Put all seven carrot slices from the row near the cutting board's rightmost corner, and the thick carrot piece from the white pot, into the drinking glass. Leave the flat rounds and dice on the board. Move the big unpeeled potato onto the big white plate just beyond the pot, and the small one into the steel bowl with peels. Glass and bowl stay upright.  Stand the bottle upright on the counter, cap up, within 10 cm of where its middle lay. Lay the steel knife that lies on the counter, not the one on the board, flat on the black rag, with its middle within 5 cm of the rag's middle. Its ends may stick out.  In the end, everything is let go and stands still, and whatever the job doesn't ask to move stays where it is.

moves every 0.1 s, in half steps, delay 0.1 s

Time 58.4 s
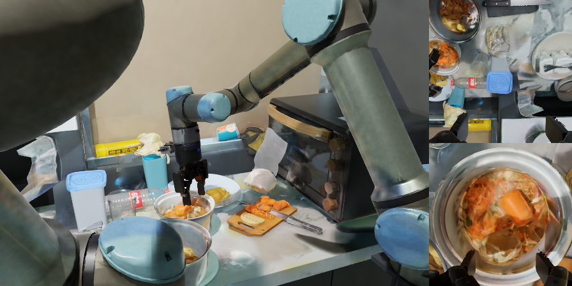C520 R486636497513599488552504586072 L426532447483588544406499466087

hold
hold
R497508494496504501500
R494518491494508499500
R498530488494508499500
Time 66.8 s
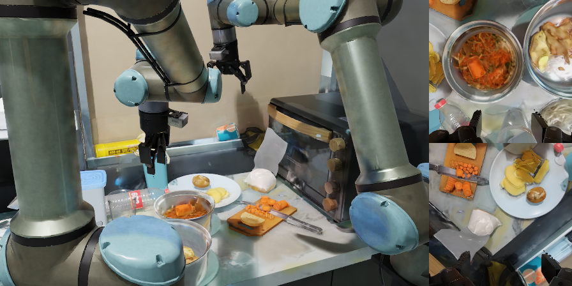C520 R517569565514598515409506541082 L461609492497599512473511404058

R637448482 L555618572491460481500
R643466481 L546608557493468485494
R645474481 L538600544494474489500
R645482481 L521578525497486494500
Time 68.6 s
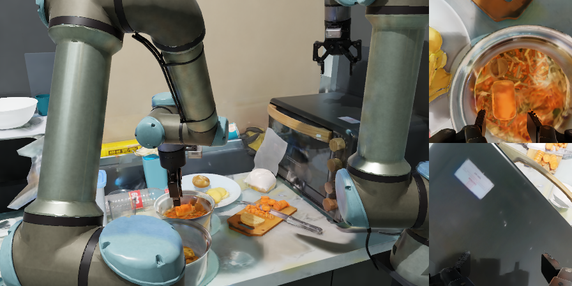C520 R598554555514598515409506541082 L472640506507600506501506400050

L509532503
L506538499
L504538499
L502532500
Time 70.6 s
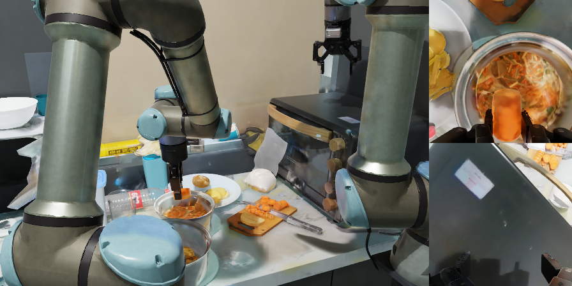C520 R598554555514598515409506541082 L471632505503600505502505400033

L370442466496500535490
L353458458493500542490
L355458458493500542490
L378464464494498536490
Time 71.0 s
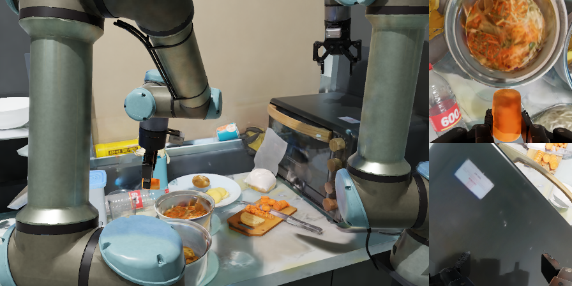C520 R598554555514598515409506541082 L447622499480598502501502400033

L402472472497498527490
L449484485498500513490
L479492494
hold
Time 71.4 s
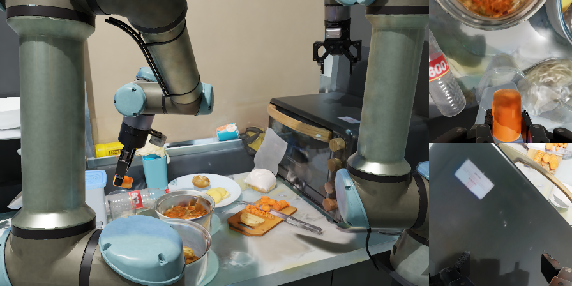C520 R598554555514598515409506541082 L432617494466594499502500400033

hold
hold
L498512500
L496524501
L494540501
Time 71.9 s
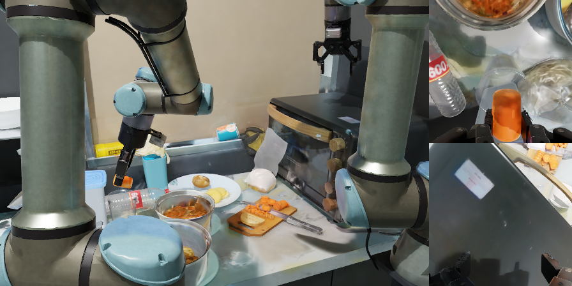C520 R598554555514598515409506541082 L432618494466594499501500400033

L496546501
L498550500
L498548500
L498546500
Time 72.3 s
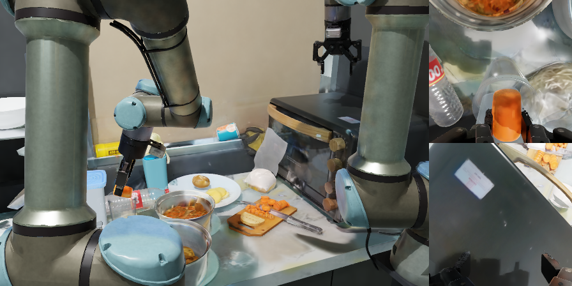C520 R598554555514598515409506541082 L431626494466594499501500400033

L500546500
L500540500
L500532500
L500516500
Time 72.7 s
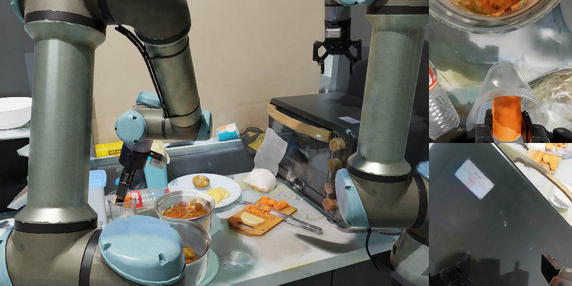C520 R598554555514598515409506541082 L431634494466594499501500400033

L500508498
hold
hold
L500500500500500502514
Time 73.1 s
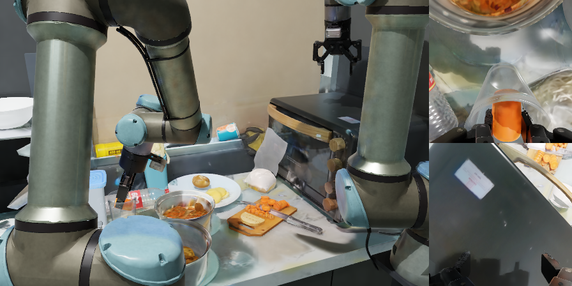C520 R598554555514598515409506541082 L431636494466594499501500400033

L500500500500500502506
L500500500500500502506
hold
hold
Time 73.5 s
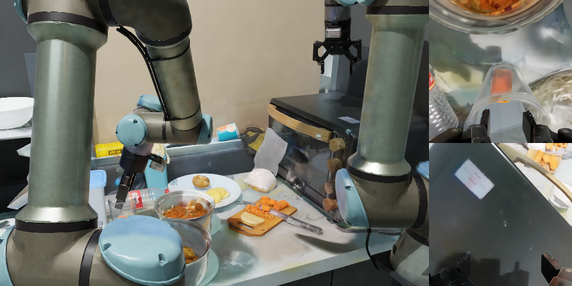C520 R598554555514598515409506541082 L431636494465594499502500400040

hold
hold
hold
L500482500
L500464500
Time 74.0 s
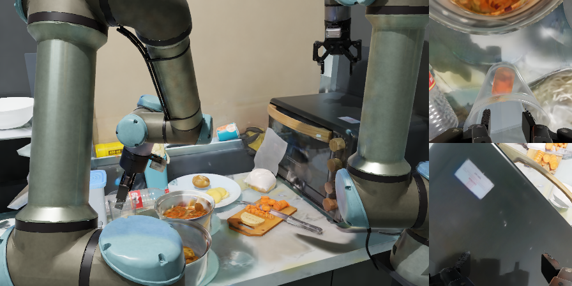C520 R598554555514598515409506541082 L431635494465594499501500400039

L500434502
L503416504
L533428513505488491500
L564452519506478485500
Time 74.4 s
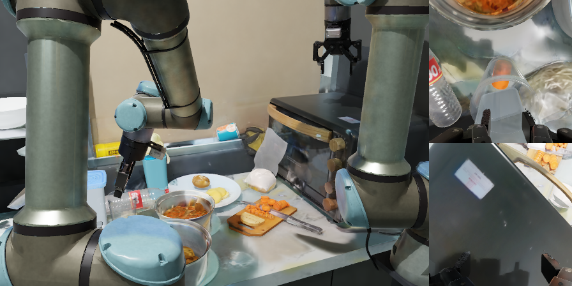C520 R598554555514598515409506541082 L431624494465594499502500400039

L604494529508464476500
L623512533510460474500
L638530537511454470500
L640530537509454470500
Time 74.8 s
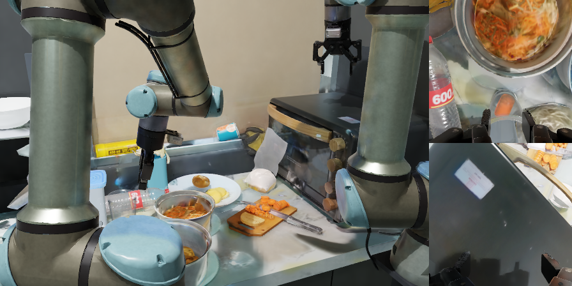C520 R598554555514598515409506541082 L450623499480598498524503403039

L640530537509454470500
L639530539509454470500
L624534535510460474495
L609540532508464476495
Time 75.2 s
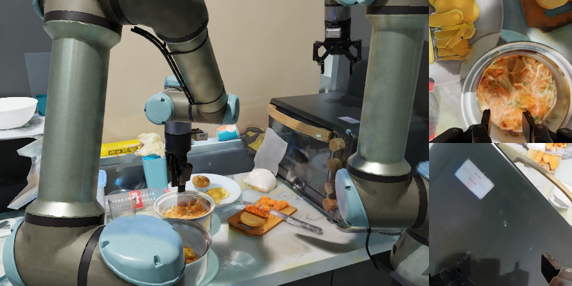C520 R598554555514598515409506541082 L476629506499600501552501415039

L568544519506478487500
L534548508503488493500
L508530501
L502512502
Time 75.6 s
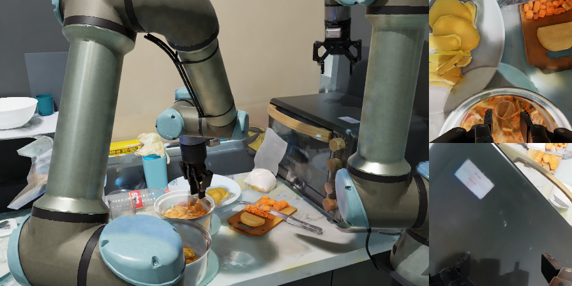C520 R598554555514598515409506541082 L487637509507600505563499422034

hold
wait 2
L498508498505502493500
L495518495511502484500
L497530492511502484500
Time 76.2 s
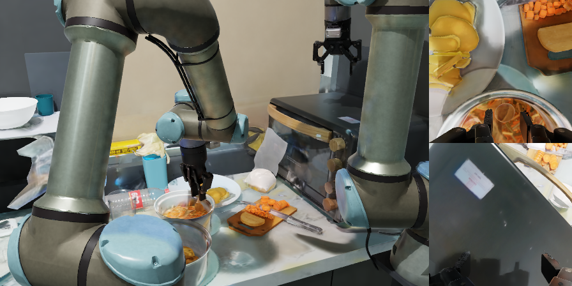C520 R598554555514598515409506541082 L487638509510599507563499422034

L499536496508502488500
L504538501
L503538504
L505532503
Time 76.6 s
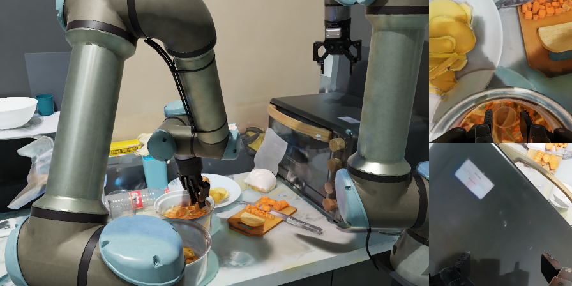C520 R598554555514598515409506541082 L488645508517598511562499421034

L505526503
L502512502
L500504502
L500500502500500500465
